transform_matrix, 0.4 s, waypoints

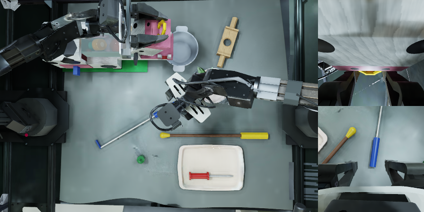R 36 -11 103, -23 37 -90, 77 63 5, 48. L 224 22 269, -1 -100 -9, 100 -1 -1, 39. Camera 9 3 859, 3 5 -100, 0 -100 -5
right matrix: -0.589 0.774 -0.235 0.036 0.684 0.631 0.366 -0.011 0.431 0.055 -0.901 0.103; gripper: 0.048
left matrix: -0.014 1.000 -0.011 0.224 0.092 -0.010 -0.996 0.022 -0.996 -0.015 -0.092 0.269; gripper: 0.039

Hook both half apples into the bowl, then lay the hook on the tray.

right matrix: -0.410 0.861 -0.302 0.024 0.696 0.509 0.507 0.023 0.590 -0.002 -0.808 0.080; gripper: 0.047
left matrix: -0.013 1.000 -0.011 0.224 0.092 -0.009 -0.996 0.022 -0.996 -0.014 -0.092 0.270; gripper: 0.033
